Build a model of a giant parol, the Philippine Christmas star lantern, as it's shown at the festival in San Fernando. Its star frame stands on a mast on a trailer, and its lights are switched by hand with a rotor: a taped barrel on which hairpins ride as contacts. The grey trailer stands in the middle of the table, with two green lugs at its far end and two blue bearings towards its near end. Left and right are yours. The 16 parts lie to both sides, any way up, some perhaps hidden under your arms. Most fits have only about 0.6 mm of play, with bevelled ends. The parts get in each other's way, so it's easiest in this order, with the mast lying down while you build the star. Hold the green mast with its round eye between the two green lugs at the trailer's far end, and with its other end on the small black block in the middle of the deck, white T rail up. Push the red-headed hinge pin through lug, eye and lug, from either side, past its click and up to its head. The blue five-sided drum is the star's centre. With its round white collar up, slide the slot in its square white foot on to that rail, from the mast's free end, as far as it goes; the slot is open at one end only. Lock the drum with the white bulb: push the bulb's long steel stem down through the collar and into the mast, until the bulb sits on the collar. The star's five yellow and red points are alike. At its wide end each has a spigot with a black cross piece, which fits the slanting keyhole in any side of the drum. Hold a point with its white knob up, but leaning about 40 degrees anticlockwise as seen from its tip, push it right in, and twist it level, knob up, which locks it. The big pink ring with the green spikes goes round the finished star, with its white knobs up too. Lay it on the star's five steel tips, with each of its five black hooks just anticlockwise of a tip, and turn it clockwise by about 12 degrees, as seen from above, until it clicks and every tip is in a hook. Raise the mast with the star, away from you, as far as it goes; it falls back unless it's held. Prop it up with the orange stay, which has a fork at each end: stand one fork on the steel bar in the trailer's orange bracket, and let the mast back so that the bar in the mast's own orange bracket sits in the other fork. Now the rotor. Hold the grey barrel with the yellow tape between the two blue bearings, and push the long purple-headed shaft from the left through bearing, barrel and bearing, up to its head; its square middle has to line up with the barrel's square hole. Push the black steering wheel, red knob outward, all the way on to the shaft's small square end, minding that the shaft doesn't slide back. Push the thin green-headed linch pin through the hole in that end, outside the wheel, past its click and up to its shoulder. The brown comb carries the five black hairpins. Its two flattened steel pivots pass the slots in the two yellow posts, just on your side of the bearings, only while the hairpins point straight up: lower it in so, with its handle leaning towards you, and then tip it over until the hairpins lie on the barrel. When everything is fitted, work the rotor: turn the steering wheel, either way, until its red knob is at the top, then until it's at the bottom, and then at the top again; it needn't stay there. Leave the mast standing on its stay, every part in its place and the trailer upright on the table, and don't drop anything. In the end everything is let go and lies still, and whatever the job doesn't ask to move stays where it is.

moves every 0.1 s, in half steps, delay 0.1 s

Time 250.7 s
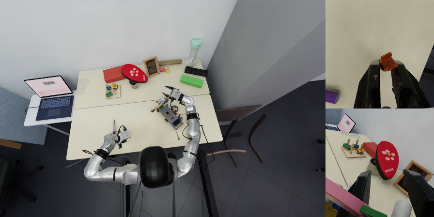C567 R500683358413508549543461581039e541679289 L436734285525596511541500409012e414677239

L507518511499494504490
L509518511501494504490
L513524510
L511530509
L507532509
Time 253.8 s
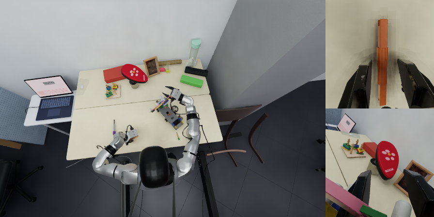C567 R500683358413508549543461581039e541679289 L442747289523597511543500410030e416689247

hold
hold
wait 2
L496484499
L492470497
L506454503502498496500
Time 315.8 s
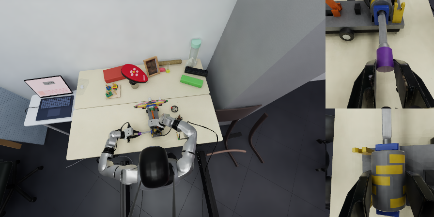C567 R485737301456584468480525595036e537683289 L458734296582554518521501402020e419700243

L518498504
L518500504
L520500504
L518500504
L518500502
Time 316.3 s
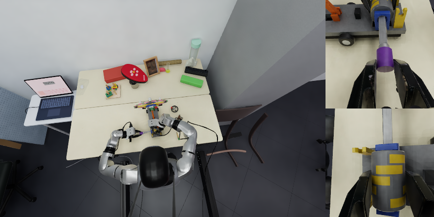C567 R485737301456584468480525595036e537683289 L461734297582554518521501402020e420701244

L518500502
L518500502501500496490
L520500503
L522500505
L520500504
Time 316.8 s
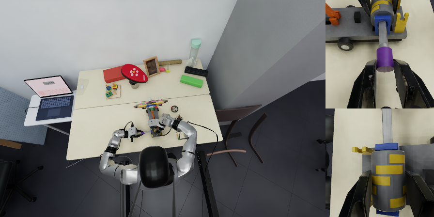C567 R485737301456584468480525595036e537683289 L464735297582554519522501402020e420701244

L522498505
L524498505
L522498505
L524498505
L522498505
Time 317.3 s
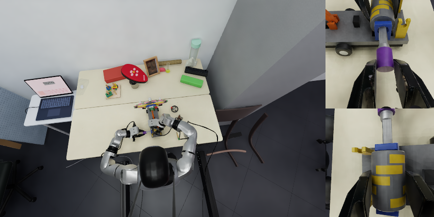C567 R485737301456584468480525595036e537683289 L467735298582554519522500402020e421702245

L522498505
L522496505
L526496505
L522496505
L500500500500500500490
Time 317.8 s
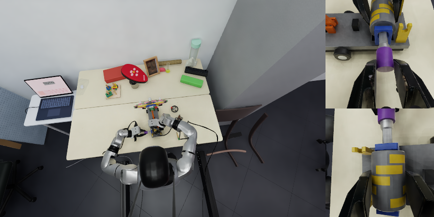C567 R485737301456584468480525595036e537683289 L469735298582555518522500402020e421703246

L500500500
hold
hold
R500498500500500500515
R500500500500500500515
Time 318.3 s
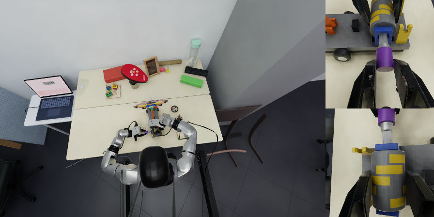C567 R485737301456584468480525595036e537683289 L470735298582555518522500402020e421703246

R500500500500500498513
R502504498
R502504498
R502504498
R502504500
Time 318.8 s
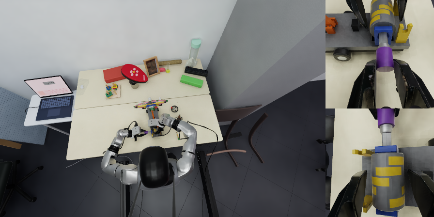C567 R485736302456584469480525595050e537683290 L469735298582555518522500402020e421703246

hold
hold
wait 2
L506498501
L510496501504500501490
L516496504
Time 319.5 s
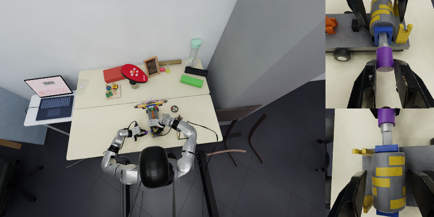C567 R485737301456584468480525595050e536683290 L470735298582554518522500402020e422703246

L520496504
L516496504
L518496504
L520496504
L520496504
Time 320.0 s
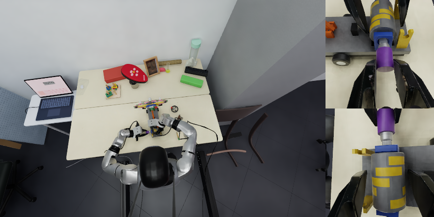C567 R485737301456584468480525595050e536683290 L472735299581555519523500403020e422703247

L516496504
L516496504
L517496506
L517496506
L515496506
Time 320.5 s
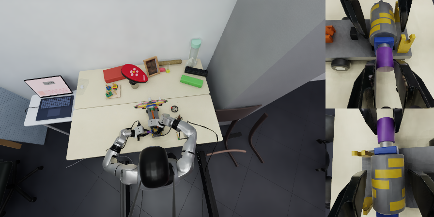C567 R485737301456584468480525595050e536683290 L475735299581555519523500403020e423704248

L510496503
L506496503
L504496502
L504496502
L504496502
L504496502
L504496502
R507484505 L504496502
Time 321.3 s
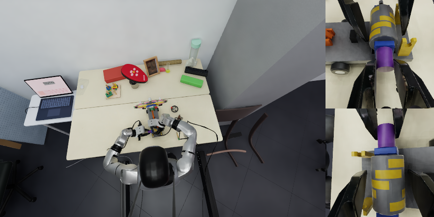C567 R485737301456584468480525595050e537682290 L476735300581555519522500403019e423704248

R515468510 L502496502
R522458515510498499500 L502496502
R525458513518494498500 L502496502
R523464509530488500500 L502496502
R521472509538486499500 L502498502
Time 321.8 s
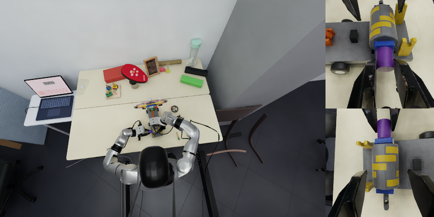C567 R490729305458587475477516596050e541677289 L476735300581555519522500403019e423704249

R523476509542484499500 L502498502
R523478511542482499500 L502498502
R528480518542480499500 L502498502
R530482520542476499500 L502496502
R535486527540472499512 L502496502
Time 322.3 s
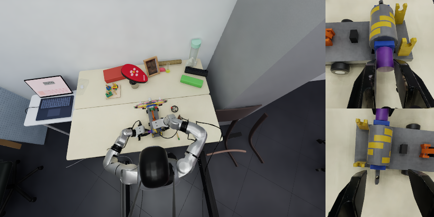C567 R496725308461592498465487593050e549672285 L476735300581555519522500403019e423704249

R538488531538468499512 L502498502
R540492535534466498515
R542498534531464498509 L502498502
R540504535529462496512 L502498502
R542506538529462494508 L502496502
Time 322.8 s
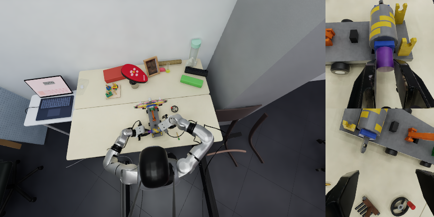C567 R504723314460591511445467577071e556671281 L476735300581555519522500403019e423704249

R538508537529462494510 L502496502
R536508537529464494506 L502496502
R534510535529464492500 L502496502
R532512534530466490500 L502496502
R530514532530468490500 L502496502
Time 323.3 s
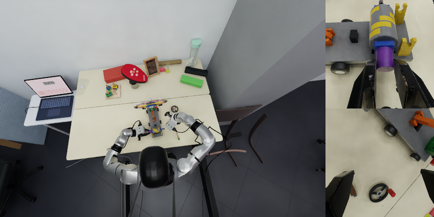C567 R511724322460590519425456549081e558672279 L476735300581555519522500403019e423704249

R528516532530468488500 L502496502
R527516530530468486500 L502498502
R526518532530470486500 L502498502
R524520531530472484500 L502498502
R524522531531472482500 L502498502
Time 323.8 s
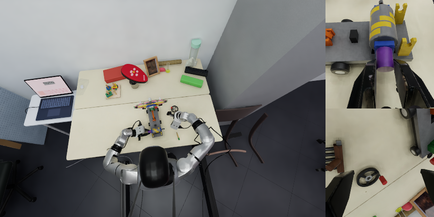C567 R516727329463588530412456518081e557674280 L476735300581555519522500403019e423704249

R522522533531472478500 L502496502
R524522535529474477500 L502496502
R522524537527476475500 L502498502
R523524539526476471500 L502496502
R521522539522478471500 L502496502
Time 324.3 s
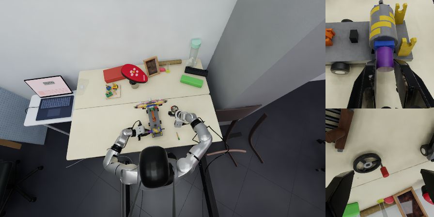C567 R519732336468586541405470490081e555675282 L476735300581555519522500403019e423704249

R522518537518482472500 L502498502
R520514533515488478500 L502498502
R516510520508492485500 L502496502
R514506518506494487500 L502496502
R510506517504494486500 L502498502
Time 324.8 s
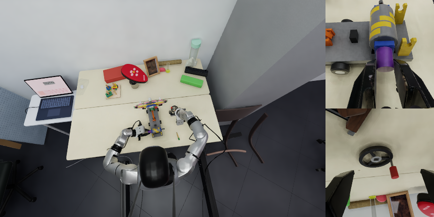C567 R521736342477585547404488475081e550677285 L476735300581555519522500403019e423704249

R512508518502494484500 L502498502
R514508518502494484500 L502496502
R516508516502494484500 L502498502
R514506514502496486500 L502498502
R513502510501498492500 L502496502
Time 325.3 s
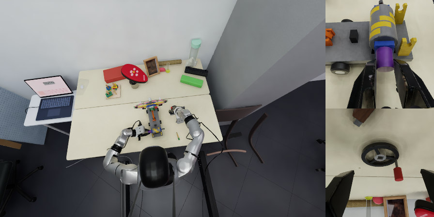C567 R521737345483587546405498469081e545678287 L476735300581555519522501403019e423704249

R511500505 L502496502
R510500503 L502496502
R508500503 L502498502
R508500503 L502498502
R504500501 L502496502
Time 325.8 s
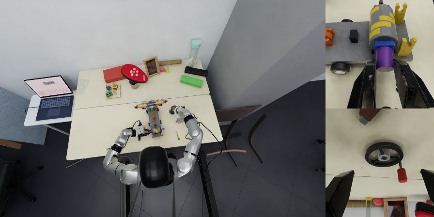C567 R523738346484587546405500468081e544678288 L476735300581555519522501403019e423704249

L502496502
L502496502
L502496502
L502498502
L502496502
L502498502
R499514506 L502498502
R498526512502502500500 L502496502
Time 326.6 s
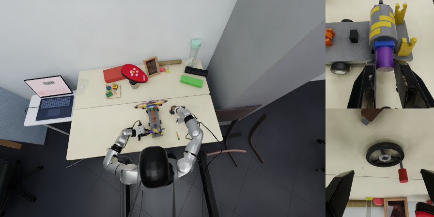C567 R523738346484587546405500468081e544678288 L476735300581555519522501403020e423704249

R502526514 L502498502
R504522513 L502498502
R503520510 L502496502
R503522508 L502496502
R505518507 L502496502
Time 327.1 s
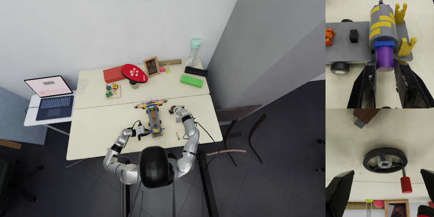C567 R522742348484587548405500469081e539682289 L476735300581555519522501403020e423704249

R505516507 L502498502
R503516506 L502496502
R503518506 L502498502
R507514505 L502498502
R510510501 L502496502
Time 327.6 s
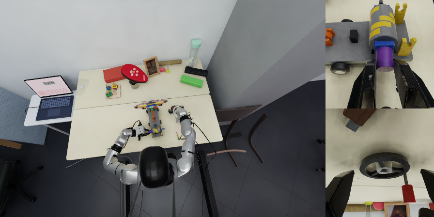C567 R521745350483586548405499469081e535685289 L476735300581555519522501403020e423704249

R510506499 L502496502
R504506497 L502498502
R506506497 L502496502
R504508497499500496460 L502496502
R502506496498502498460 L502498502
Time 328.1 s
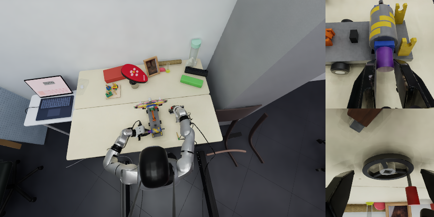C567 R522746350484586548405500469074e534686289 L476735300581555519522501403020e423704249

R502502498498502498460 L502498502
R500502498498500500460 L502496502
R502502498500500500460 L502498502
R500500500500500500460 L502498502
L502496502
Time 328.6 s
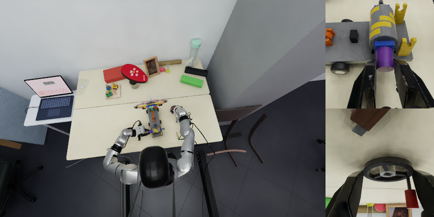C567 R522746350485587548405501469057e534686289 L476735300581555519522501403020e423704249

L502498502
L502498502
L502496502
L502498502
L502498502
L502498502
L502496502
R500490500
R502478500 L502498502
R498460498499504504490
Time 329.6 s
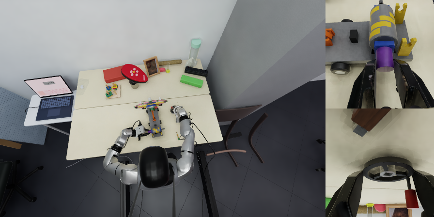C567 R522746350485587547405500469057e534686289 L476735300581555519522501403020e423704249

R498448498499510506490 L502498502
R488462484492520517490
R481480473485526524490 L502498502
R478490467482532528490 L502498502
R478492465480532528490 L502496502
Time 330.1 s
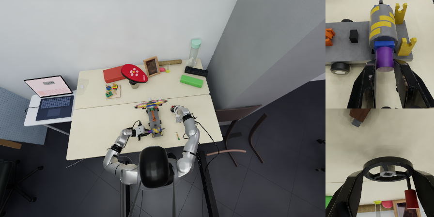C567 R522739347485589544402492482057e541680289 L476735300581555519522501403020e423704249

R476492463478532529490 L502498502
R474492463478530529490 L502498502
R474492463476530529490 L502498502
R474490464476530529490 L502496502
R474488464474530531490
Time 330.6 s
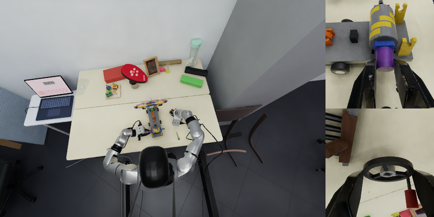C567 R519740338478592532404474508057e547681286 L476735300581555519522501403020e423704249

R476488465474530531490 L502498502
R476488467472530529490 L502498502
R476486467472528529490
R478486469470528527490
R480486469470528527490
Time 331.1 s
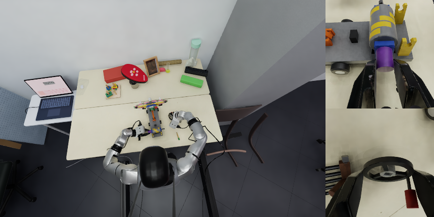C567 R516740329467593518414463535057e551682284 L476735300581555519522501403020e423704249

R477484471470528527490 L502498502
R479484471470528528490 L502496502
R479484471468526528490 L502496502
R481484471468526526490 L502498502
R481482473466526526490 L502498502
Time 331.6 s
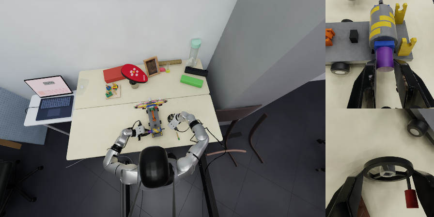C567 R513740322454589504430461560057e554684282 L476735300581555519522501403020e423704249

R483482474466524526490 L502496502
R483482476466524528490 L502498502
R485482478466524526490 L502498502
R484480480466524526490 L502498502
R484480480466524526490 L502498502
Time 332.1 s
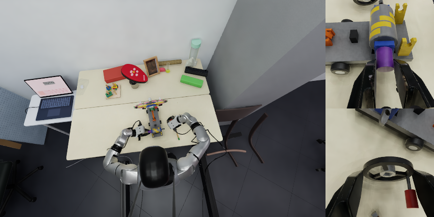C567 R510739315440579491448470580057e555686280 L476735300581555519522501403020e423704249

R486480480466522526490 L502498502
R486480480466522526490 L502498502
R489482491477516519490 L502496502
R491482493480514518490 L502496502
R491482491480512518490 L502498502
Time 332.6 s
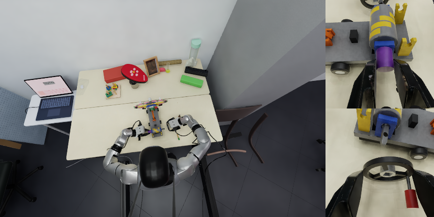C567 R508738310427567483465484592057e557688279 L476735300581555519522501403020e423704249

R491484489480514518490 L502498502
R491484489477514519490 L502498502
R491484489475514521490 L502498502
R493484491477514519490
R494484499486510512490 L502496502
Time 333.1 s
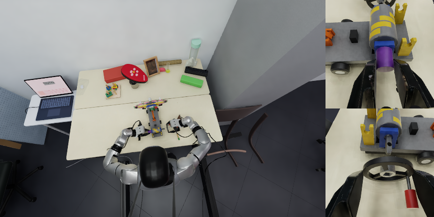C567 R506737306418554480476499597057e558690277 L476735300581555519522501403020e423704249

R496486501495504507490
R498488504
R498488504 L502498502
R498488504 L502498502
R498488504 L502498502
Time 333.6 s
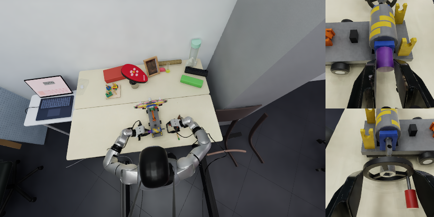C567 R506736306417552480477501597057e558691277 L476735300581555519522501403020e423704249

R498492502 L502498502
R500496500
L502496502
hold
L502496502
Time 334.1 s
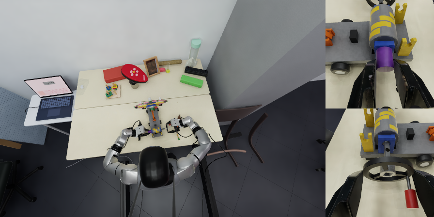C567 R506735307416551480477500597057e558691277 L476735300581555519522501403020e423704249

R496500499504500499490 L502498502
R490500497508498499490
R488502497508498499490 L502498502
R486502496 L502496502
R486502496
R487504494
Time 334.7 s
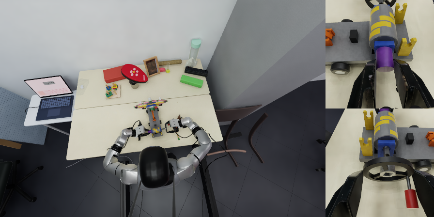C567 R504735306416551482477497597057e558690276 L476735300581555519522501403020e423704249

R484504496 L502496502
R482502496 L502498502
R484502496 L502498502
R480500496 L502496502
R478498495
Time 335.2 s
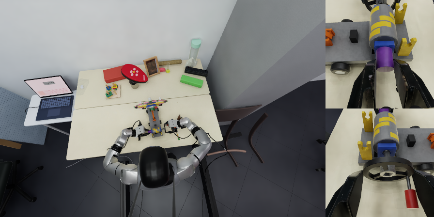C567 R501735306416552483478497598057e558690277 L476735300581555519522501403020e423704249

R480500496 L502498502
R480500496 L502498502
R481500494
R482500496
R482500496
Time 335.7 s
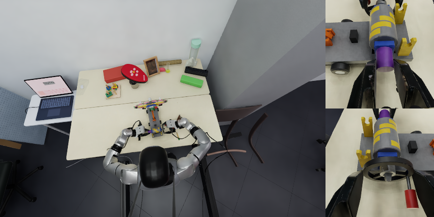C567 R498735305416552483478497597057e557690277 L476735300581555519522501403020e423704249

R488500497 L502498502
R492500497
R494500497 L502498502
R494500497
R496500498
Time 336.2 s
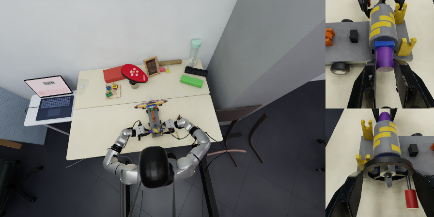C567 R497735305416551483478497597057e557690278 L476735300581555519522501403020e423704249

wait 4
L502496502
hold
L502498502
hold
R498500500500498500520 L502498502500500498520
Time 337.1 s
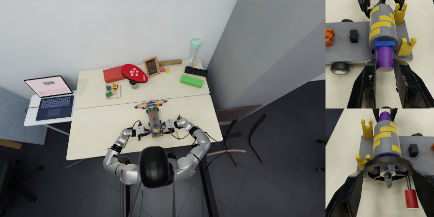C567 R497735305416552482477496597057e557690278 L476735300581555519522501403020e423704249

R498500500500498500520 L502498502500500498520
R498500500500500500516 L500498500500500498515
R507502505 L495508495
R507502505 L495508495
R506502503 L495506495
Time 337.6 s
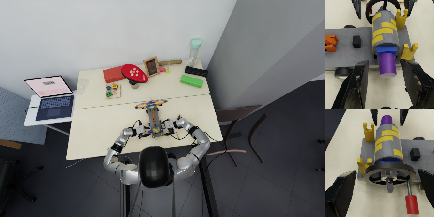C567 R496735304416551481476496597075e557690278 L477734301582553520522503402038e423705249

R504500502 L497504496
L498502498
hold
hold
hold
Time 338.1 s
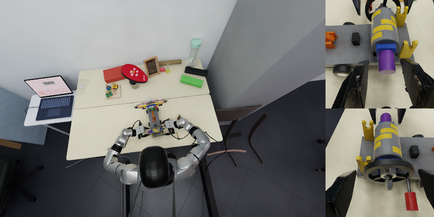C567 R497735304417552482476496597075e557690278 L476735300582554520522502403038e423704248

R516490504 L486492496
R531480508 L473482493498502500500
R538474505506494499500 L455470492501498490500
R536474505513488496500 L446460495504496482500
R527484495519480490500 L435456506507488475500
R522492489524474487500 L431450518510486469500
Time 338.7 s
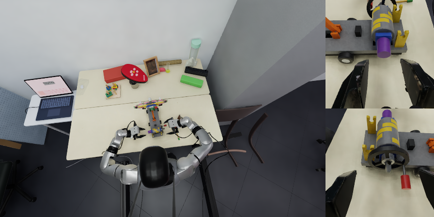C567 R503732305419555481473493596075e560687276 L468730298584550521524499403038e421702245

R512498487519478490500 L445462517509486473500
R514500488520478488500 L443464519511486475500
R516502486522476487500 L437464516511484473500
R514502488518478488500 L446468515509486475500
R514504484518476488493 L440468513511484473500
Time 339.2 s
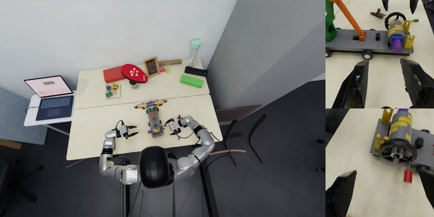C567 R507731303429566478455481587075e561683276 L453722302590529533535499406038e420702242

R516506482520474486493 L434466510512482471500
R514504486518478488500 L444472509511484477500
R516504486520478486492 L469486504505490489500
R520504484524474485492 L490494501
R523506479526468483489 L496498499
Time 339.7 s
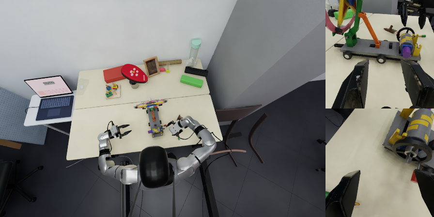C567 R511731301438575477440475576064e562681275 L445717303589515542543499410038e420703242

R521508478527466481492
R523508481527466481488 Le492486501
R523508481527466481492 Le492484501
R525510481527466481491
R523510481527466481494
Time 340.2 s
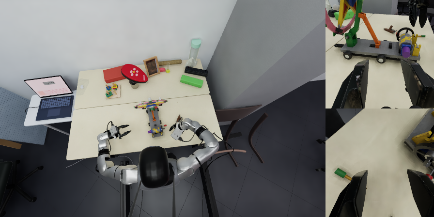C567 R516733297455587480421471553047e564678273 L445717303590515542543499410038e420701242

R522510483527466481500
R522508483529464481500
R524508485529464481500
R522506485527464481500
R522506487526464483500
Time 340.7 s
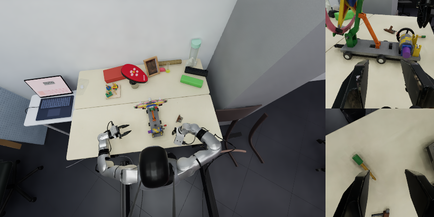C567 R521734293472595490406475525043e566675270 L445717303589515542543499410038e420701242

R522508487526466483500
R522508489527466481500 Le496488503
R518510488524466483500 Le494486503
R513508492518476488500
R513508492516478488500
